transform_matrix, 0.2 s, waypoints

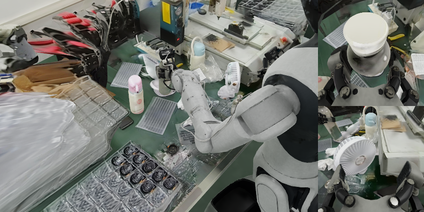R 359 -244 195, 96 15 -25, 15 -99 1, 120. L 648 70 148, 89 -23 -40, -25 -97 0, 81. Camera -245 772 1075, 55 -41 -72, -60 -80 0
right matrix: 0.245 0.155 0.957 0.359 0.052 -0.988 0.147 -0.244 0.968 0.014 -0.250 0.195; gripper: 0.120
left matrix: 0.388 -0.252 0.886 0.648 -0.103 -0.968 -0.230 0.070 0.916 -0.002 -0.402 0.148; gripper: 0.081

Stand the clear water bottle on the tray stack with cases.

left matrix: 0.390 -0.253 0.885 0.648 -0.105 -0.968 -0.230 0.070 0.915 -0.004 -0.404 0.149; gripper: 0.040
